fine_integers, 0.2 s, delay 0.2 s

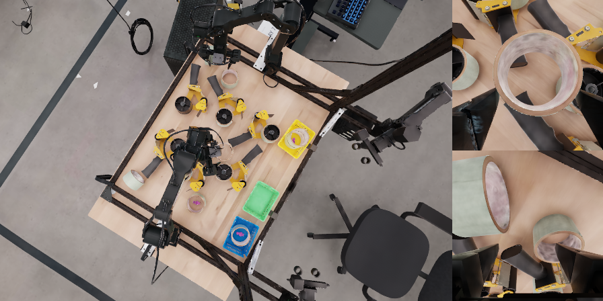R 214 -317 76, -12 30 -95, -93 -37 0, 79. L 10 41 128, -40 -37 -84, -65 76 -3, 77. Camera -53 80 1090, 4 -7 -100, -86 -51 0
21375,-31747,7606,-24207,16444,4066,7937,1049,4082,12752,8870,-24396,3044,7720

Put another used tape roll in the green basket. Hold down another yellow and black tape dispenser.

17004,-35306,7526,-24339,16551,4034,7956,-10310,7910,12570,5135,-25400,1525,3719
